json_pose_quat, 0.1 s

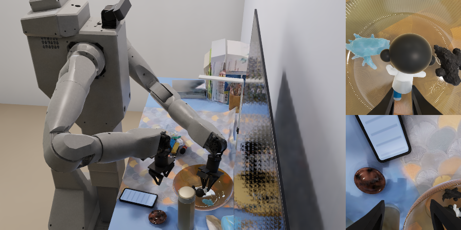R 340 -334 138, 1 0 -100, 51 86 0, 55. L 534 -265 30, -20 -37 -91, -88 48 0, 20. Camera 497 -1544 1304, -7 82 -56, 100 9 0
{"right": {"position": [0.340, -0.334, 0.138], "rotation": [0.003, 0.266, 0.964, 0.000], "gripper": 0.055}, "left": {"position": [0.534, -0.265, 0.030], "rotation": [0.183, 0.497, -0.841, 0.111], "gripper": 0.020}}

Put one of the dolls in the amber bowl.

{"right": {"rotation": [0.003, 0.267, 0.964, 0.000], "gripper": 0.056}, "left": {"position": [0.529, -0.269, 0.029], "rotation": [0.186, 0.495, -0.841, 0.113], "gripper": 0.035}}
